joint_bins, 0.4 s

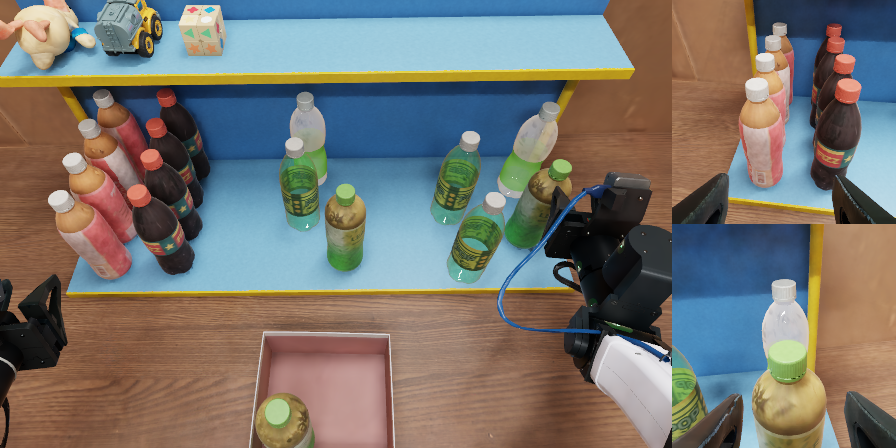R joints -21 82 34 39 -14 -1, 413 -364 227, 98 -11 -15, -12 -99 -1, 50. L joints 33 35 34 -18 26 9, 261 331 276, 95 9 -29, 10 -100 0, 50. Camera 24 -21 741, 56 0 -83, -2 -100 -1

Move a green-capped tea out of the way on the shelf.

135 176 159 146 134 129 139 128 128 128 128 128 128 138
